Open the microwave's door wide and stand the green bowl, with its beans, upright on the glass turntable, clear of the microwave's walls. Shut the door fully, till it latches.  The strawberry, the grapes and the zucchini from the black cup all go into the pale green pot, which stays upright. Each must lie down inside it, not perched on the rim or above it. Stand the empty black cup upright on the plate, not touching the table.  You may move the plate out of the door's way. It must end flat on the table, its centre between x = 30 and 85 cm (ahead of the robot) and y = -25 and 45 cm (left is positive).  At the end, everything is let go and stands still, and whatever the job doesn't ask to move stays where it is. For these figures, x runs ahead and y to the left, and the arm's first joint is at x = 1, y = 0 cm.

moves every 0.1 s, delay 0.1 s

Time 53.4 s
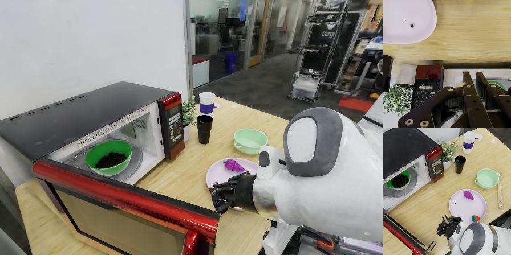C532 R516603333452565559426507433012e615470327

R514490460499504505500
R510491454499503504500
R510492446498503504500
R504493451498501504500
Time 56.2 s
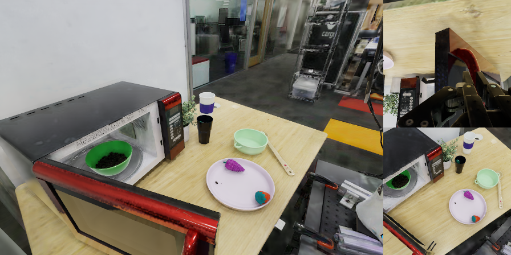C532 R508604272455563563418500442012e587489311

R467506481499496499500
R470505481499496499500
R472504481499496500500
R473504481499496500500
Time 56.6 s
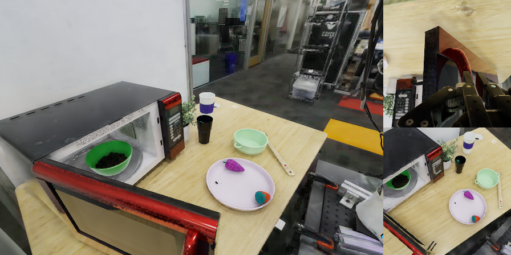C532 R502605272456564563418500442012e584492311

R473504481499496500500
R474504481499496499500
R476503481499496499500
R479503480499496499500
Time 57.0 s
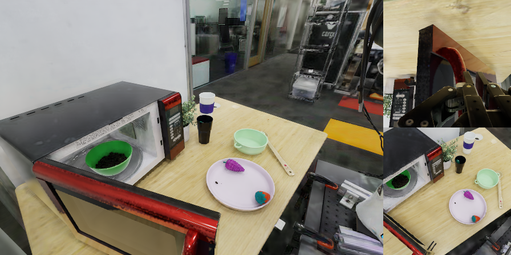C532 R499606272456564563418500442012e583493311

R481502480499496500500
R482502481499496500500
R483502481499496500500
R483502482499497500500
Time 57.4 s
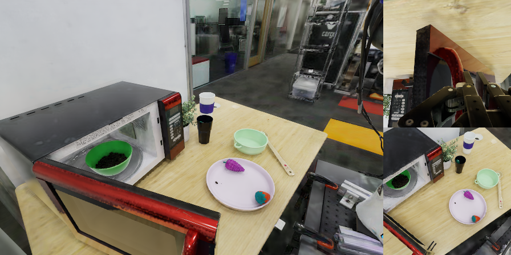C532 R498606271455564563419501441012e582494310

R485502484
R488501488
R492499493
R496497497
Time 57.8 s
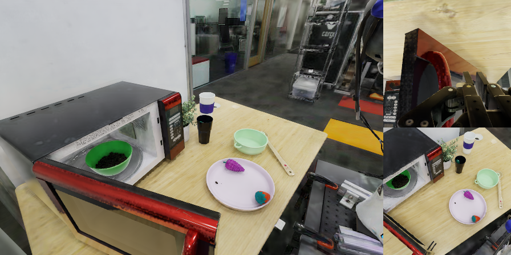C532 R495607268454564561420500440012e580496310

R499496499
R501496501
R502498502
R502499502
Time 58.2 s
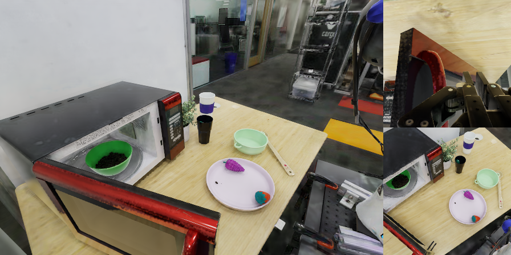C532 R494607267454564561420500440012e579497309

R502499503
R502499502
R502499502
R502499502
R502499502
R502499502
R507499511
R511499520
R517499532
R521498540
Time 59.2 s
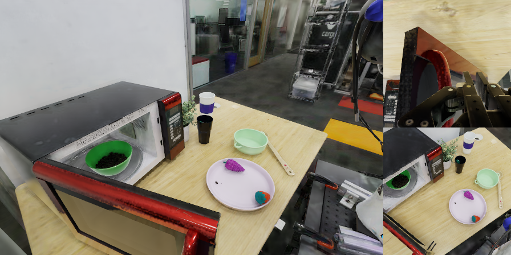C532 R496607270455564562420502440012e580496311

R518498531
R520497533498499502500
R521497536497500502500
R520497534497500502500
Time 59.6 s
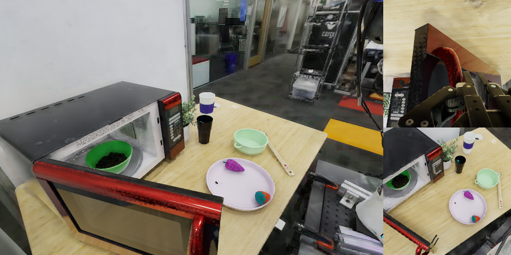C532 R501607281456564563420503440012e584490316

R519497539497500503500
R519496542497500503500
R517496538497500503500
R514496541497499503500
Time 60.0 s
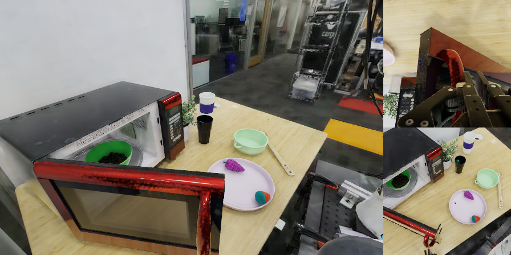C532 R506608294457564564419504441012e590485321

R512496542497499503500
R510496539497499503500
R508496541497500503500
R506496543497500503500
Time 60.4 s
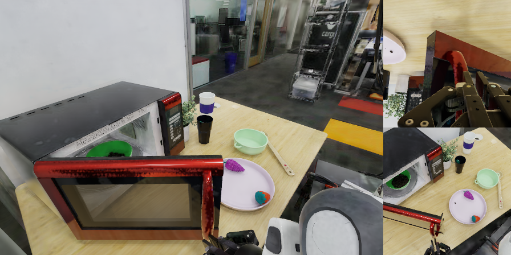C532 R509608305457564564419504441012e595480324

R503496538497499504500
R501496540497499504500
R499496541497499504500
R498496538497500503500
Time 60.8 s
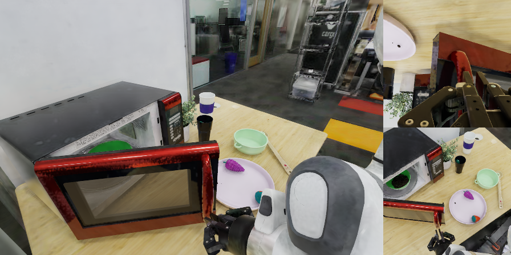C532 R510608318457564564419504441012e599477327

R496496539497500503500
R493496540497500503500
R492497536497499503500
R490497537497499503500
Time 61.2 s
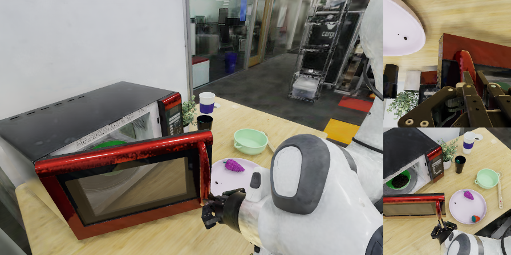C532 R510608331457563564419504442012e602476330

R488497538496499502500
R487497535496499502500
R484497536497499502500
R481497537497499502500
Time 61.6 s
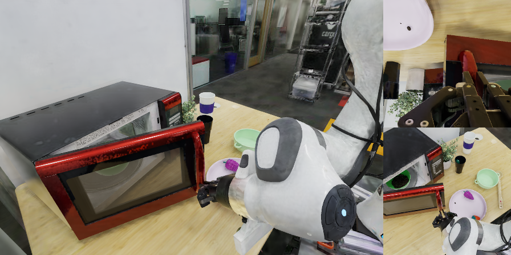C532 R507609345457563564418502442012e603475334

R480498533497499502500
R475498534497499501500
R471499535497499501500
R470501532497498501500
